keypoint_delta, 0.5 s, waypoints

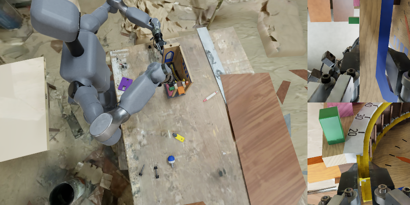R 154 869 384, 46 86 21, -24 -10 96, 13. L 89 937 641, 24 1 -97, 97 0 24, 25. Camera 1088, 1 96 26, 100 -1 0

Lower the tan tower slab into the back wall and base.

R500499500497500513504502487 L500518498475497494523497506
